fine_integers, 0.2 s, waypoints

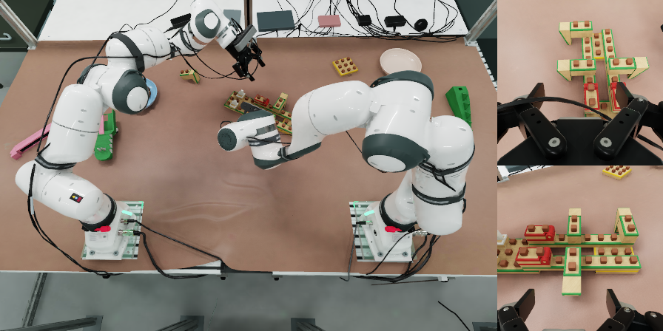R 359 -60 115, 62 -32 -72, -48 -88 -2, 88. L 574 -48 187, -36 -64 -68, -86 51 -2, 88. Camera -268 -27 1087, 42 2 -91, 0 -100 -2
35897,-5953,11529,26756,-6996,10892,8783,57434,-4800,18708,11742,-20666,5355,8757

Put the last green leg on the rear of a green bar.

36116,-5710,11478,26762,-6996,10847,8824,58084,-3830,18406,11972,-21034,4933,8777
